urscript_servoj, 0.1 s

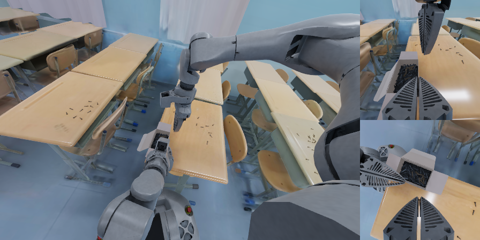R joints 55 -46 -117 -113 46 -60 48, 444 -163 103, -7 4 -100, 99 -7 -7, 5. L joints 82 1 44 -138 16 58 10, 380 -103 55, 73 -34 -60, -43 -90 0, 2. Base. Head -18 48. Camera 54 8 613, 63 -29 -72, -26 -95 17
servoj([0.9667, -0.7997, -2.0431, -1.9782, 0.8100, -1.0533, 0.8412]) # right
rq_move(244) # right
servoj([1.4275, 0.0177, 0.7705, -2.4150, 0.2842, 1.0199, 0.1742]) # left
rq_move(250) # left
set_base([0.000, 0.000, 0.0000])
set_head([-0.3106, 0.8325])

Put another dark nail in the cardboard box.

servoj([0.8884, -0.6688, -1.9537, -1.8800, 0.8634, -1.1161, 0.8410]) # right
rq_move(255) # right
rq_move(255) # left
set_base([0.000, 0.000, 0.0001])
set_head([-0.3101, 0.8307])
